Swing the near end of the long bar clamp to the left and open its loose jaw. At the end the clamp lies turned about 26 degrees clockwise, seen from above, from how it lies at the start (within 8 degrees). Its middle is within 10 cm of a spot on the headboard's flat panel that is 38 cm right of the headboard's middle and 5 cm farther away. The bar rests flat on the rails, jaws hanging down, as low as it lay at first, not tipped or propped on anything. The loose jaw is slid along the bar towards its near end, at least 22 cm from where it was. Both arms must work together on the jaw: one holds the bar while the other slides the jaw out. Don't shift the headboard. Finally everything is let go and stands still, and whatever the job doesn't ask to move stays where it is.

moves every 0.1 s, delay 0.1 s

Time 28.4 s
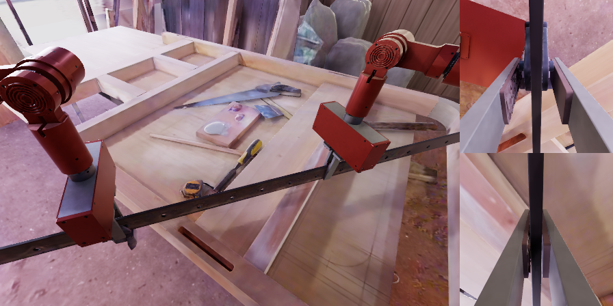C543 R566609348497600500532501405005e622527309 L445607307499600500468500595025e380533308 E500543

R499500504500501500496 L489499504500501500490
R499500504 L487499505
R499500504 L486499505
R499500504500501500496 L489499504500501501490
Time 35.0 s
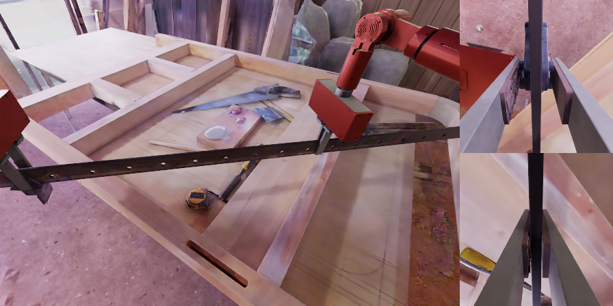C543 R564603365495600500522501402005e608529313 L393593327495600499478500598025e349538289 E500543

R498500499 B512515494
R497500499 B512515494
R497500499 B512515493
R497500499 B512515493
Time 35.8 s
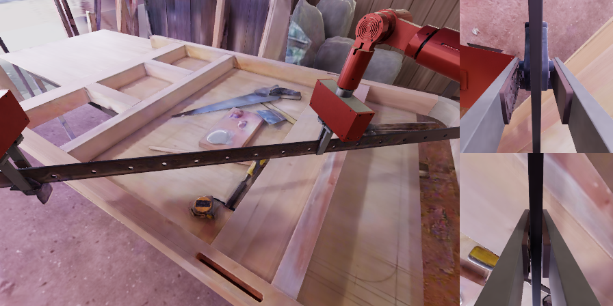C543 R565603365496600500521501402005e609529312 L393593327495600499479500598025e349538289 E500543

R496499499 B512515494
R496499499 B512515494
R497500499 B512515494
R496500500 B512515494
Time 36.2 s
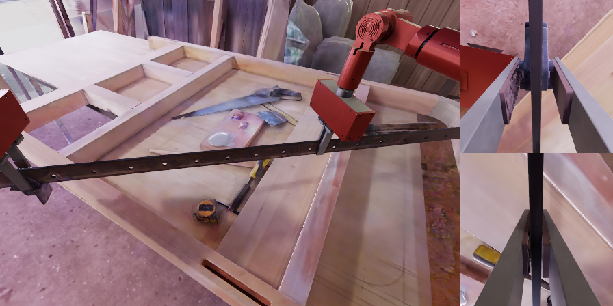C543 R565603365496600500521501402005e609529312 L393593327494600499479500598025e349538289 E500543

R496499500 B512515494
R496499499 B513515493
R496500499 B513515494
R496500500 B513515494
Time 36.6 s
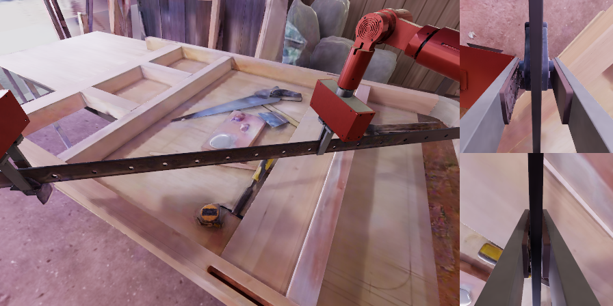C543 R566603365496600500521501402005e609529312 L393593327494600499479500598025e349538289 E500543

R496499500 B512515494
R496499499 B512515494
R496500499 B513516494
R496500500 B513516494
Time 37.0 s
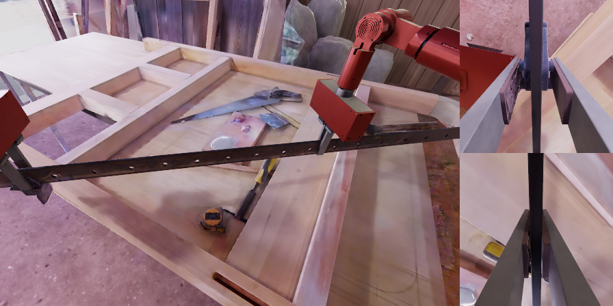C543 R566603365496600500521501402005e609529312 L393593327494600499479500598025e349538289 E500543

R496499500 B513516494
R496499500 B512516494
R496500499 B513516496
R496499499 B514517497
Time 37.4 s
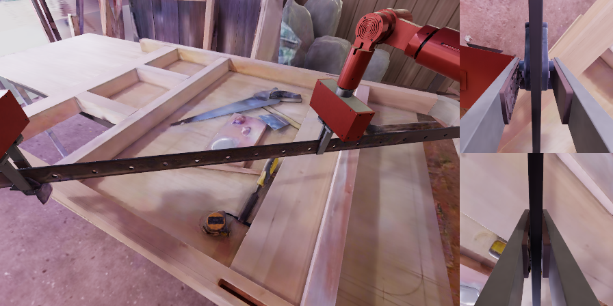C543 R566603366496600501521501402005e608529313 L393593327494600499478500598025e349538289 E500543

R496499499 B516519495
R496500499 B515518494
R496500499 B514517494
R496500500 B513516494
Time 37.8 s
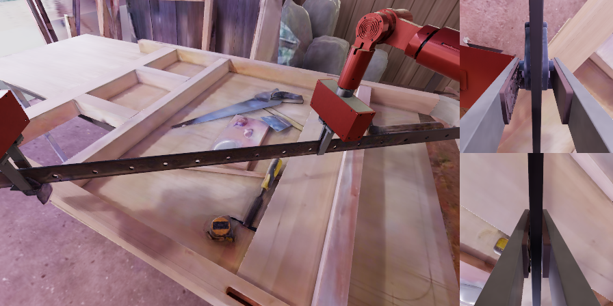C543 R566603365496600500521501402005e609529312 L393593327494600499479500598025e349538289 E500543

R495500500 B513516495
R496499499 B514516495
R496499499 B514517494
R485501497 B514516495
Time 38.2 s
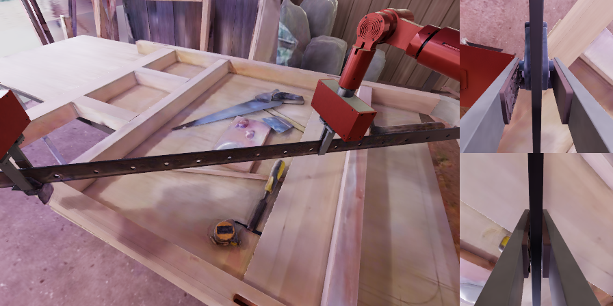C543 R566603365496600499521500402005e609529312 L393593327495600499479500598025e349538289 E500543

R494500499 B514517494
R495499500 B514518494
R495499500 B513517494
R496500500 B513516494
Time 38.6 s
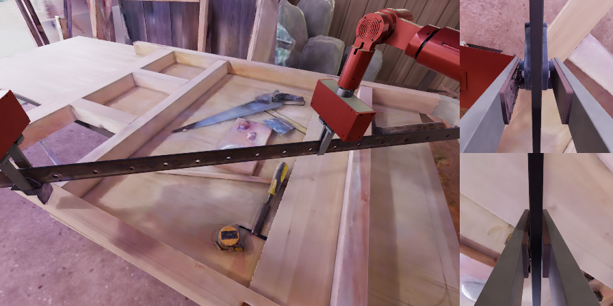C543 R566603365497600500521500402005e609529312 L393593327494600499479499598025e349538289 E500543

R496500500 B512516494
R495499500 B512515494
R495499500 B512516494
R495500500 B512516495
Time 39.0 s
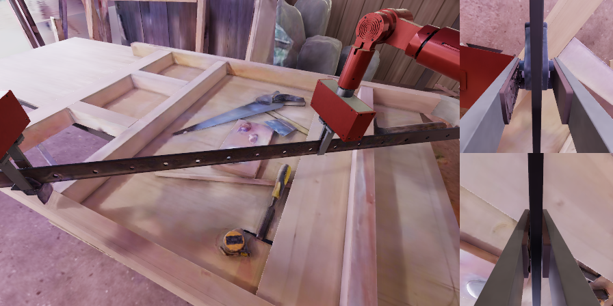C543 R566603365496600500521501402005e609529313 L393593328494600499479499598025e349538289 E500543

R496500499 B514516495
R496499499 B515517495
R496499499 B515517496
R496500499 B513517496
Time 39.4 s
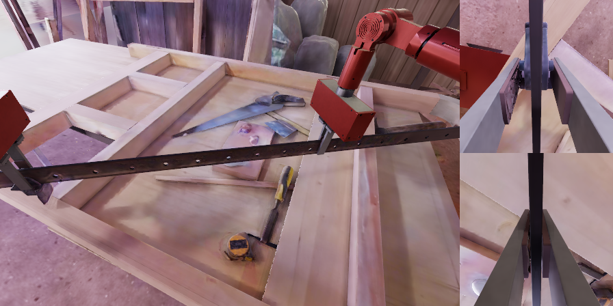C543 R566603365496600500521501402005e609529312 L393593327494600499479500598025e349538289 E500543

R495500500 B513516496
R495500500 B512516495
R486500499e495501501 B513515494
R494499500 B515517492
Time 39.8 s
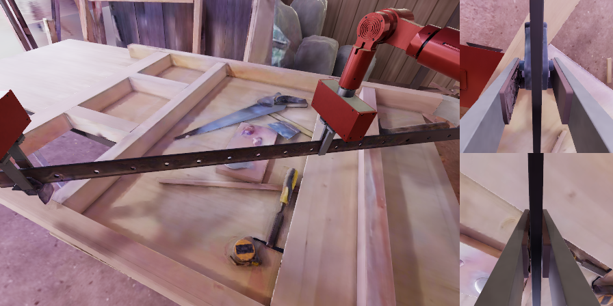C543 R566603365497600499521500402005e609529313 L393593328494600499479499598025e349538289 E500543

R495500500 B514515495
R496500500 B516517495
R496500499 B515515496
R495499499 B514515496
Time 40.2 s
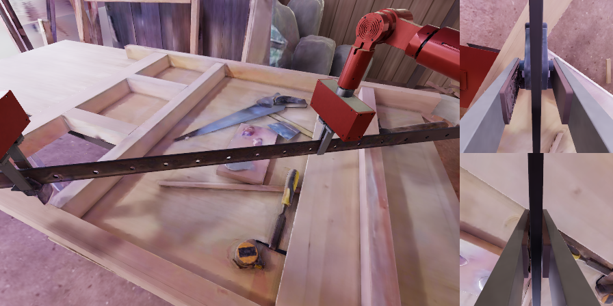C543 R566603365496600500521501402005e609529312 L393593327494600499479500598025e349538289 E500543

R495499500 B512514495
R496500500 B511515495
R496500500 B512516496
R496499499 B513516497
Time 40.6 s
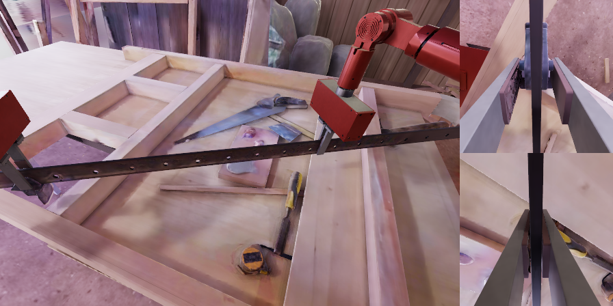C543 R566603365496600500521501402005e608529313 L393593327494600499479499598025e349538289 E500543

R495500499 B513516496
R498500500 B513515496
L500501500500500500491 B512515494
L500501500500499500495 B513515493
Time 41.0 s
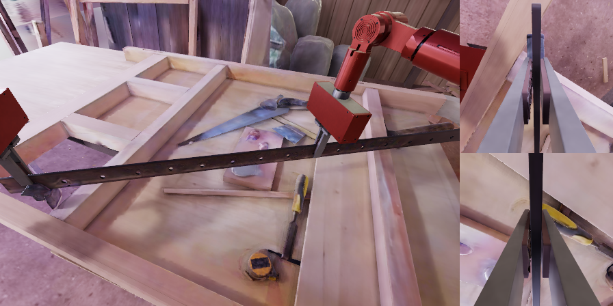C543 R563604363494600497521499402005e608529313 L393592327495600500479499598006e349538289 E500543

R500500500 L500500500500500500495 B500500500
L500500500500500500495
L500502499 B494492503
B493491501
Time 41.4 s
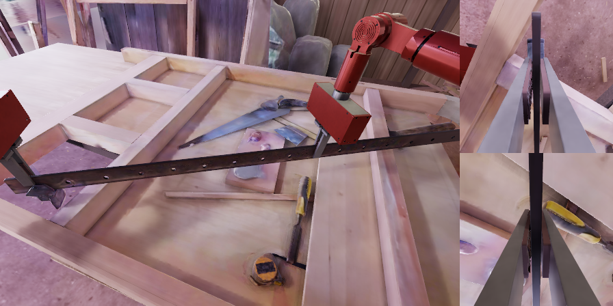C543 R563604363494600498521499402005e608529313 L393593328495600500479499598006e349538289 E500543

B494492502
B496496501
hold
hold
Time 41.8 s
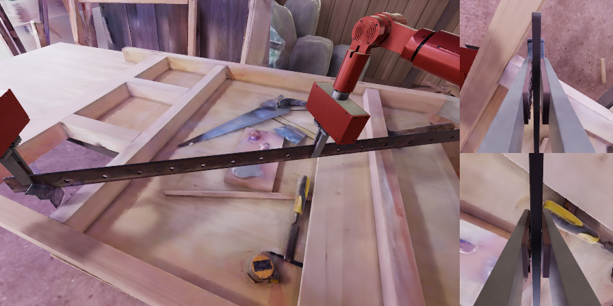C543 R562604363494600499520500402006e608529313 L392593328494600500480498598006e349538289 E500543

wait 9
B502502498
B505505496
B508509494
B511511494
B513512493
B514512493
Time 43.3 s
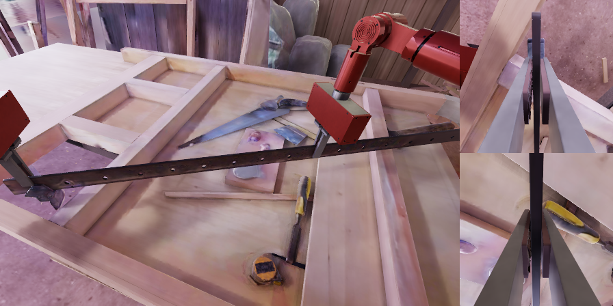C543 R562604363494600498521500402006e608529313 L393593327495600499479500598005e349538289 E500543

B514513493
B514513493
B513513493
B513513493
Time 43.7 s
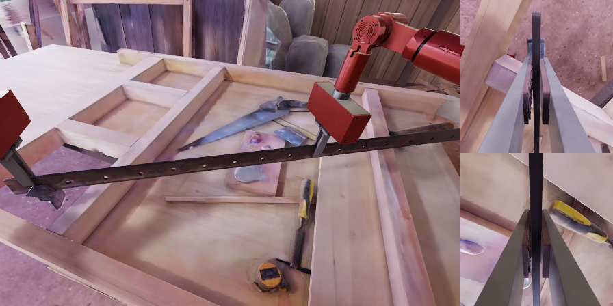C543 R563604363494600499521500402005e608529313 L393593327495600499479500598005e349538289 E500543

B513513493
B513513493
B513513493
B513513493
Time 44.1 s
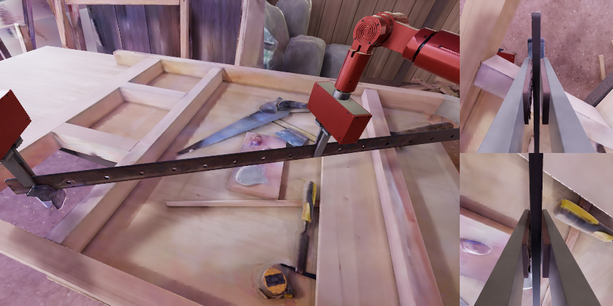C543 R563604364494600499521500402005e609529313 L394593327495600499479500598005e349538289 E500543

B513513493
B513513493
B514513494
B514513494
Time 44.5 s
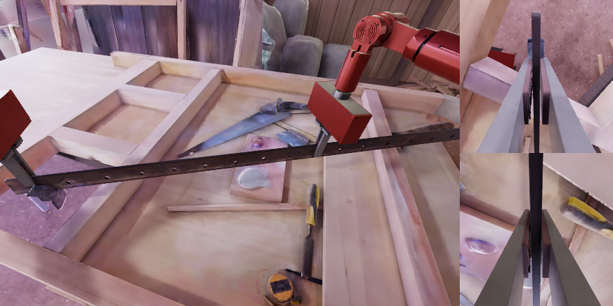C543 R563604364494600499521500402005e609529313 L394593327495600499479500598005e349538289 E500543

B510510496
B506507498
hold
hold
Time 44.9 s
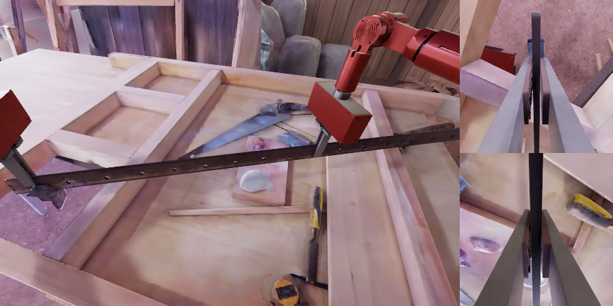C543 R563604364494600499521500402005e609529313 L394593327495600499479500598005e349538289 E500543

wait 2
R500502500 L499503500
R500505500499501499496 L499506500
R500507500 L499510500500500499496
R500507500500500499496 L499511500
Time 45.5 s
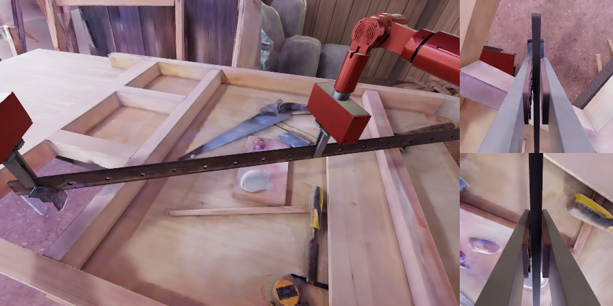C543 R563605364495600498521499402005e608530313 L394595327495600499479500598005e349539289 E500543

R500507501 L499510500500500499496
R500507501501500498496 L499509500
R501507500 L499508499500500499496
R501506500 L499507499
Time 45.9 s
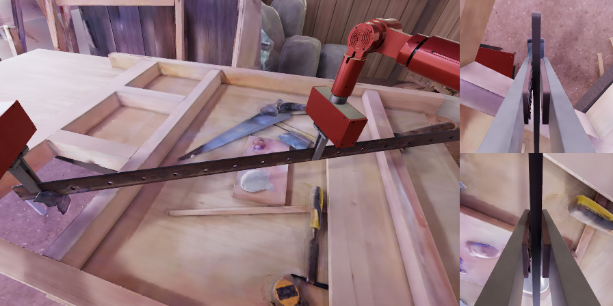C543 R563607364497600499521500402005e608531313 L393599327497600499479500598005e347542288 E500543

R501505500 L500506500
R501504500 L500504500
R500504501500500499496 L499504500501500499496
R500504501 L499505500
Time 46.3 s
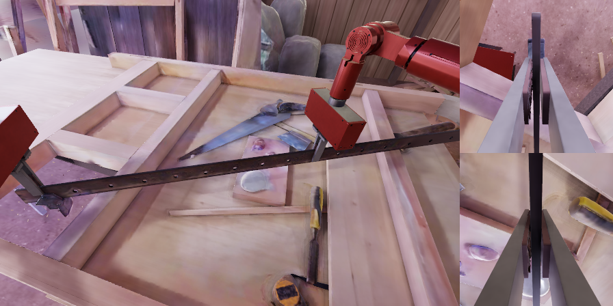C543 R563609364497600499521500402005e608531313 L393601327498600499479500598005e347543287 E500543

R501504500 L500504500
R501504500 L500503500
R501503501500501499496 L500503500
R500503501 L500503500
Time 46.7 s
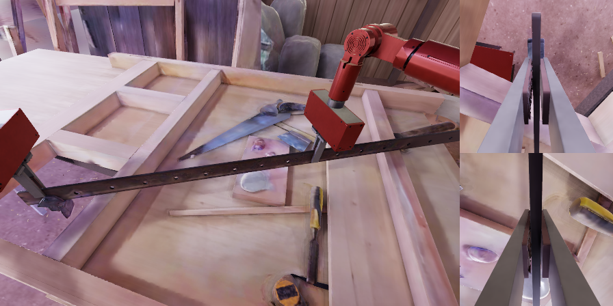C543 R563610364498600499521500402005e607531313 L393603327498600500479500598005e346544287 E500543

R500503500 L499503500
R501503501 L499503500500500499495
R501503501501500499496 L500502500
R500503501 L500502500
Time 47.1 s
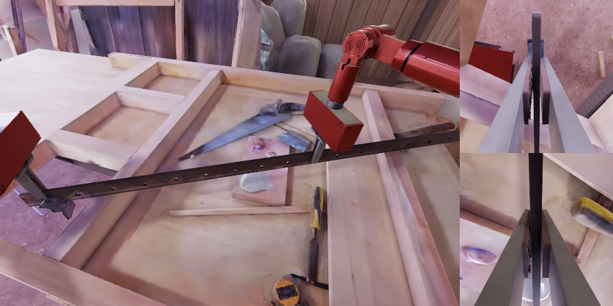C543 R563610364498600499521500402005e607532314 L393605327499600500479500598005e345545286 E500543

R500503501 L500502500
R501503500 L500502500
R501502501 L500502499
R500503501 L500502499
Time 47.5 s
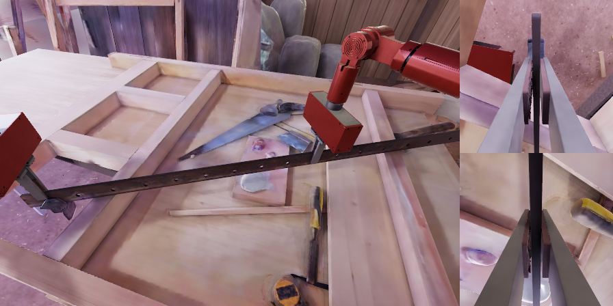C543 R563611364499600500521500402005e607532314 L393605327499600500479500598005e345546286 E500543

R500503501 L500502500
R501503501 L500502500
R500503501500500499496 L500502500500500499496
R500503501 L500502500
R501503500500500499524 L500502500500500500540
